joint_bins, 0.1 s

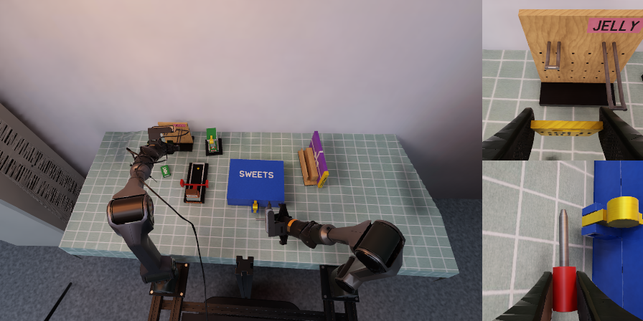R joints 49 89 -18 5 -20 -57, 201 -65 50, 45 49 -75, 85 3 53, 16. L joints 12 104 -64 -50 12 54, 477 359 147, 73 2 -69, 2 -100 0, 46. Camera -126 20 1053, 50 3 -86, 2 -100 -2

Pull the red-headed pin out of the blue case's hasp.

131 132 118 130 141 133 29 129 132 123 128 129 129 106
